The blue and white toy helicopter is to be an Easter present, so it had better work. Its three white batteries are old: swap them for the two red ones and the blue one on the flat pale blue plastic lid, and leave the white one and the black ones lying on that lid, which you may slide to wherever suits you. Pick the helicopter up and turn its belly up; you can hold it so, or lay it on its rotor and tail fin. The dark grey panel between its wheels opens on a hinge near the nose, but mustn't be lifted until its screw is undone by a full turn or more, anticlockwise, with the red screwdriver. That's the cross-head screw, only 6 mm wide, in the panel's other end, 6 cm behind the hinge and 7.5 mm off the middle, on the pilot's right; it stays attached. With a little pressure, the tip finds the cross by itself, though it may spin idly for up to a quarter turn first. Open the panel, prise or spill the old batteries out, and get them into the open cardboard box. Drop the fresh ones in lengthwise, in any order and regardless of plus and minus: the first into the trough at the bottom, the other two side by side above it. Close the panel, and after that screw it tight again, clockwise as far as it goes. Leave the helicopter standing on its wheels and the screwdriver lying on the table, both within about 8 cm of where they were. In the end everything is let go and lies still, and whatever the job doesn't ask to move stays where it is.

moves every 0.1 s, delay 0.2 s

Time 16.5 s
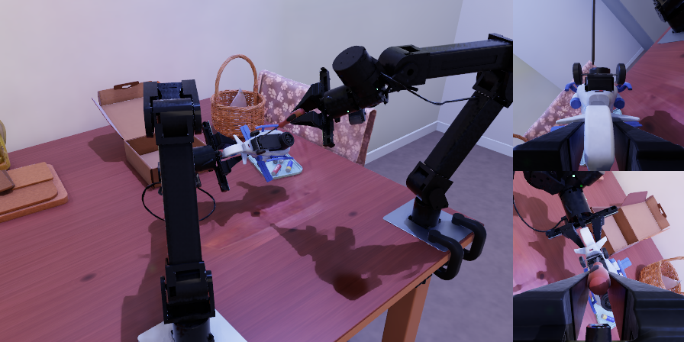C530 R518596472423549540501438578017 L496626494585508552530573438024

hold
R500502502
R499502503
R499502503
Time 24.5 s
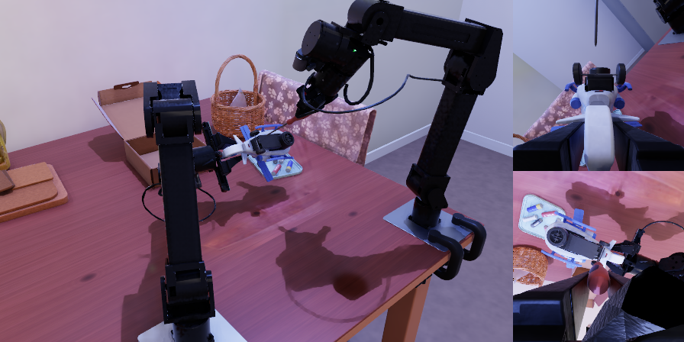C530 R523594470454581535438498422017 L496626494585508552531572438024

R499495499462543532490
R499494499462543532490
R499494500462543532490
R500494500462543533490
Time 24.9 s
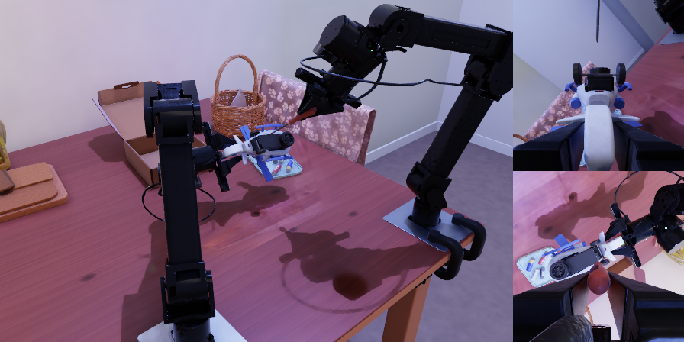C530 R523593469437573525423439485017 L496626494585508552531572438024

R500493502462544533490
R500493503463543532490
R501493503464542531490
R501494504472533524490
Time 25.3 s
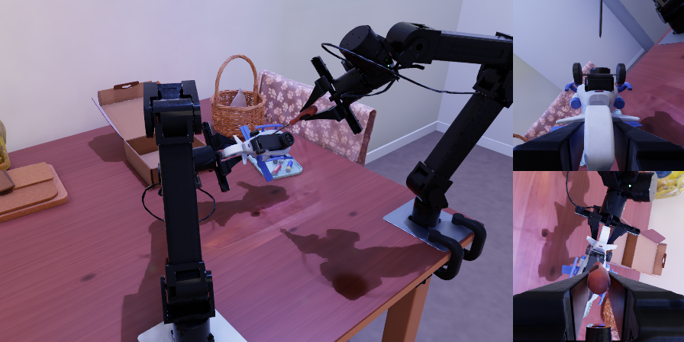C530 R524593468426561528454423544017 L496626494585508552531572438024

R502495504480525518490
R502496504490514511490
R502497504496507505490
R501497503499503502490
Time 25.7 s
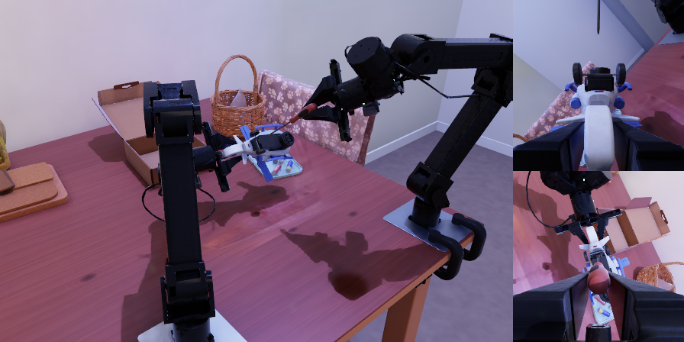C530 R524592468423551537495436577017 L496626494585508552531572438024

R501497503
R501496503
R501496503
R501497502
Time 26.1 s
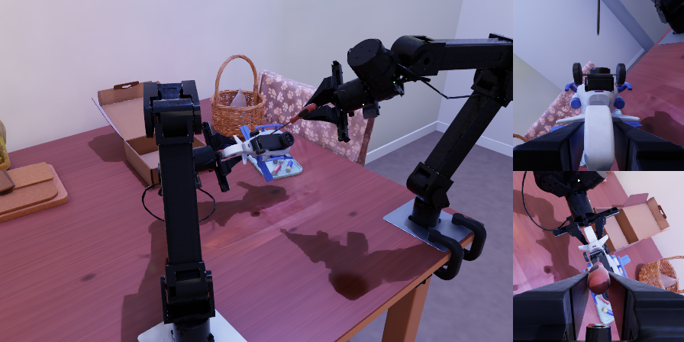C530 R524591468422550538499438579017 L496626494585508552531572438024

R501499502
hold
hold
hold
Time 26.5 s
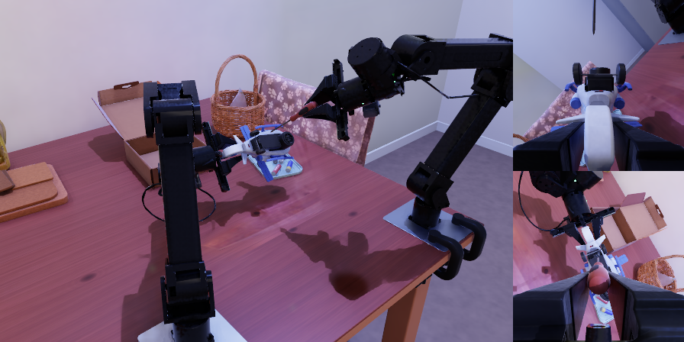C530 R524591469423550539500438578017 L496626494585508552531572438024

R498502501
R495504502
R488509503
R484513503
R485512503
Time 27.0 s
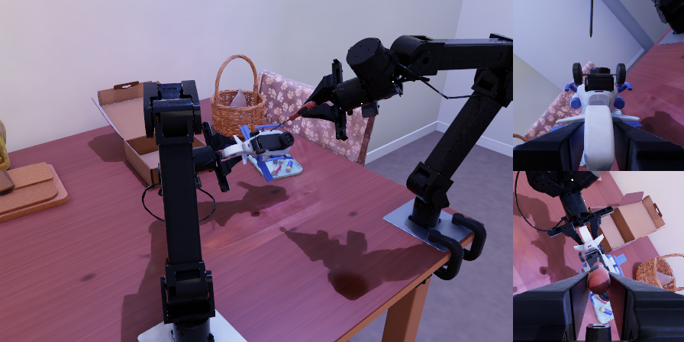C530 R523591470423549541502438578017 L496626494585508552531572438024

R488509504
R493506503
R496504501
R497503499
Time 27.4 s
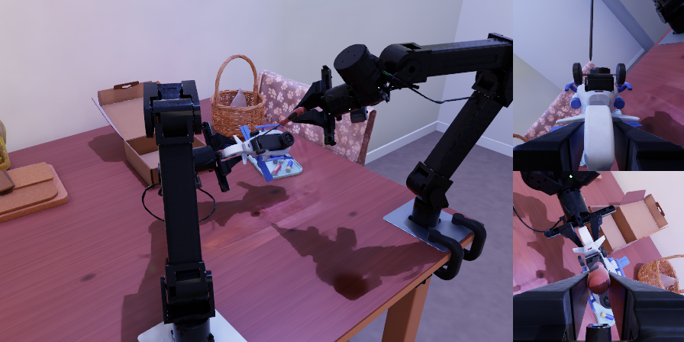C530 R519595472423549541502438578017 L496626494585508552531572438024

R498502498
R499502498
R499502498
R499502498
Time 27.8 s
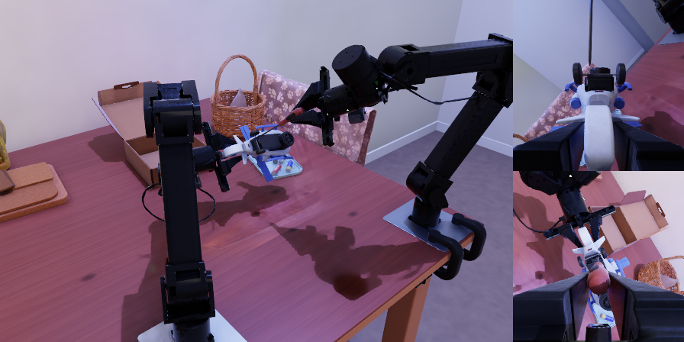C530 R518596473423549541501438578017 L496626494585508552531572438024

R499501499
hold
hold
hold
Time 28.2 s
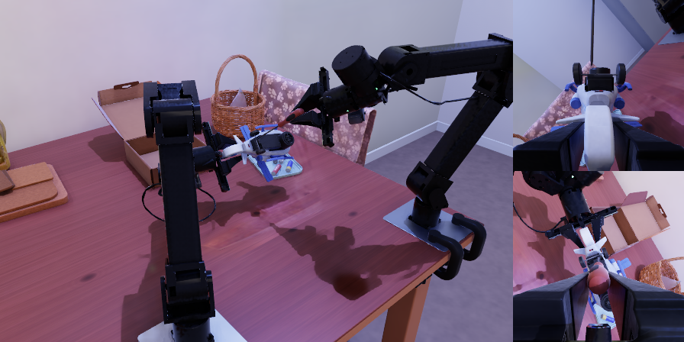C530 R518596473423550540500438578017 L496626494585508552531572438024

hold
R500501501
R500502503
R500502504
R500501504
R500501504
R499502503
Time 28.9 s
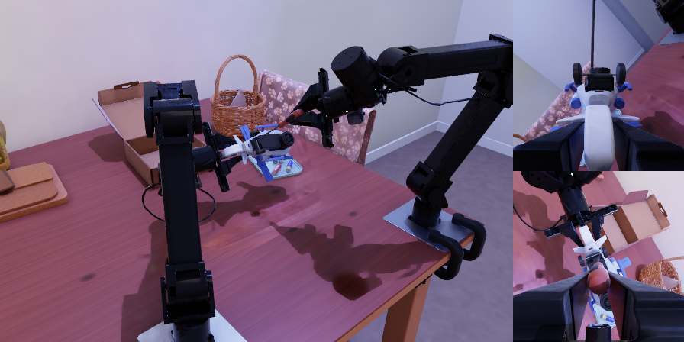C530 R518597474423550540500438578017 L496626494585508552531572438024

R498503502
R497502501
R498502501
hold
